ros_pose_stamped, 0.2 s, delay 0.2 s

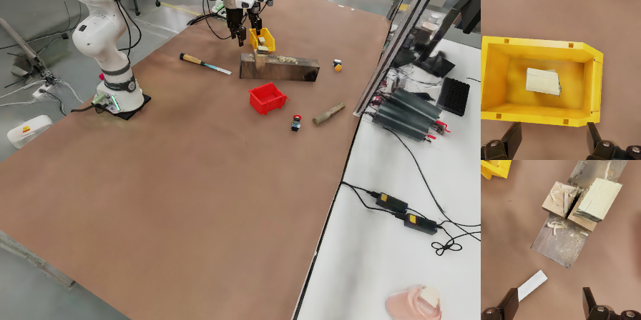R 324 -71 203, 8 15 -99, 85 -53 -1, 68. L 297 217 122, 16 17 -97, 74 -67 0, 68. Camera 848 -1162 870, -23 56 -80, 89 45 6
right_pose: {position: {x: 0.3239, y: -0.0710, z: 0.2026}, orientation: {x: -0.873, y: -0.480, z: -0.073, w: 0.047}}
right_gripper: {position: 0.0678}
left_pose: {position: {x: 0.2972, y: 0.2167, z: 0.1218}, orientation: {x: -0.908, y: -0.403, z: -0.107, w: 0.047}}
left_gripper: {position: 0.0681}

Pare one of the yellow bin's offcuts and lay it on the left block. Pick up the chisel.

right_pose: {position: {x: 0.3118, y: -0.0776, z: 0.2007}, orientation: {x: -0.906, y: -0.412, z: -0.087, w: 0.043}}
right_gripper: {position: 0.0676}
left_pose: {position: {x: 0.3189, y: 0.2549, z: 0.1150}, orientation: {x: -0.907, y: -0.415, z: -0.066, w: 0.028}}
left_gripper: {position: 0.0684}
